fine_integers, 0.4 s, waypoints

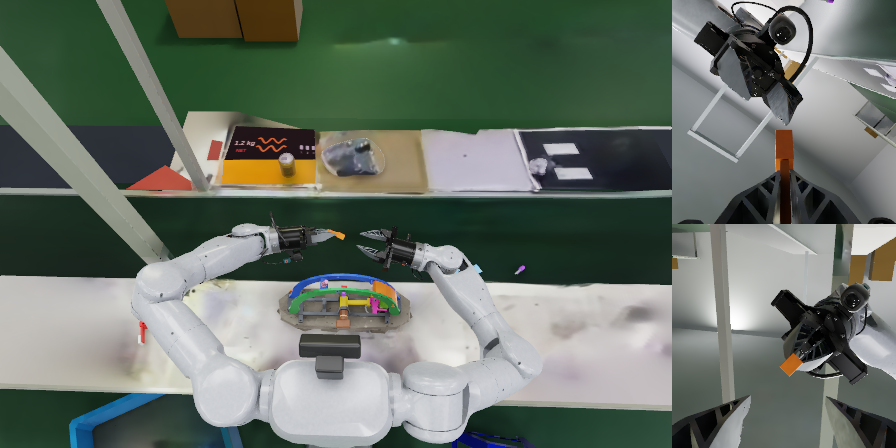R 452 -66 310, 22 97 9, -97 22 -1, 39. L 471 20 326, 14 -99 0, 77 11 -63, 5. Camera -124 -32 1317, 53 4 -85, 3 -100 -2
45213,-6629,30968,-9921,12239,10670,3921,47072,2004,32553,6692,17064,-15926,472

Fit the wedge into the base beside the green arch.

45222,-6709,30014,-8942,11529,11467,4040,46922,2023,32000,4081,17770,-17810,0
